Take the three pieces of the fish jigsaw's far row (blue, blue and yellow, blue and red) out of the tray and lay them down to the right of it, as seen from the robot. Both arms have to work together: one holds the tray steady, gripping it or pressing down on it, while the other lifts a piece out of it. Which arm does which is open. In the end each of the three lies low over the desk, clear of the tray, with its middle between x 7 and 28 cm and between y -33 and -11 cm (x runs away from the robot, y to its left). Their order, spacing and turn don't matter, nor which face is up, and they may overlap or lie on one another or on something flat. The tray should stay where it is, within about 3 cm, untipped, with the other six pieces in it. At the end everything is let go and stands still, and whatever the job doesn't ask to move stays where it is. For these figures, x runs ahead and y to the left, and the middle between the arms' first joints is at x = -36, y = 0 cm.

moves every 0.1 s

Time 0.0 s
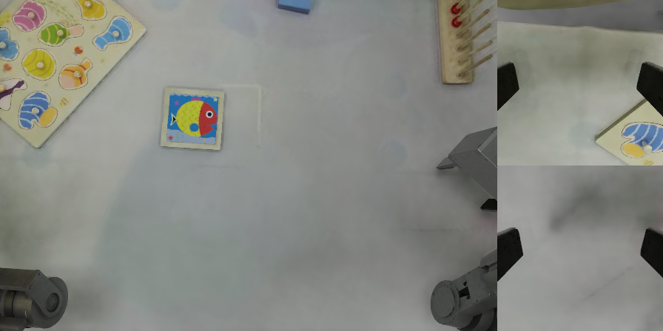C585 R596684258501600502573501431094e584665210 L382688267501600499499501600094e412655216

R495498502500501500500 L503497501
R486497502500502501500 L505494503500500498500
R478497504500503502492 L511493504500500496500
R471497506500504502492 L516491506500500496500
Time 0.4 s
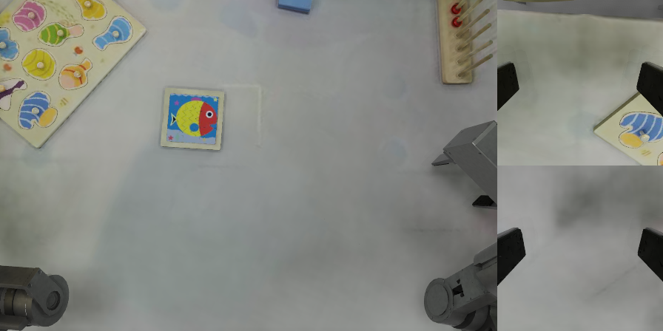C585 R592683260500600503569502428088e579663212 L385686268504600499499501600094e413654218

R464498509500506503488e462491503 L522491506500501495500e500496505
R459499512500507503490e457489502 L526492507500501494500e500496504
R452500513500508503485 L531494508500501493500
R449501514500508504488 L533494509500501493500
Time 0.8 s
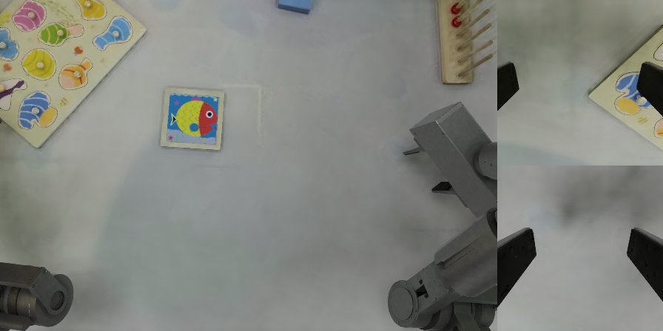C585 R576683265497600503559504420070e564659212 L397684271514599498500502600094e416651219

R443502516500509504483 L538493510500501492500
R440502517500510504486 L540494511500501491500e508493504
R437502518501510504481 L544495512500501490500e505496502
R435502518501510504485e474489496 L544497511500502490500
